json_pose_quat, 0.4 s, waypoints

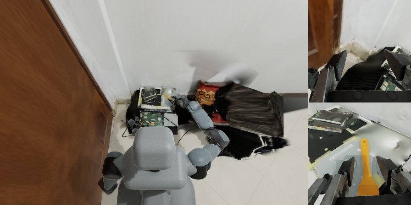R 664 -139 247, 59 58 -56, 70 -72 -1, 42. L 435 218 363, 83 46 -31, 54 -80 27, 65. Camera -111 -15 1631, 47 2 -88, 0 -100 -2
{"right": {"position": [0.664, -0.139, 0.247], "rotation": [0.180, -0.818, -0.330, -0.434], "gripper": 0.042}, "left": {"position": [0.435, 0.218, 0.363], "rotation": [0.066, -0.746, -0.311, -0.585], "gripper": 0.065}}

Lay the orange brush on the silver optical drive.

{"right": {"position": [0.664, -0.140, 0.230], "rotation": [0.180, -0.819, -0.332, -0.431], "gripper": 0.000}, "left": {"gripper": 0.064}}
